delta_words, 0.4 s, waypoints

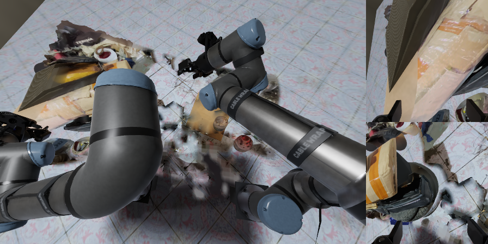R -21 472 429, -65 73 23, 76 60 24, 88. L -692 480 209, -43 64 63, 71 68 -21, 88. Camera 1017, -7 92 38, 100 7 0

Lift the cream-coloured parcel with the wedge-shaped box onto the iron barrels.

R left 151 down 47 away 70 tipnear 6 ccw 9 tipleft 15 L left 138 down 52 near 42 tipaway 3 cw 3 tipleft 18
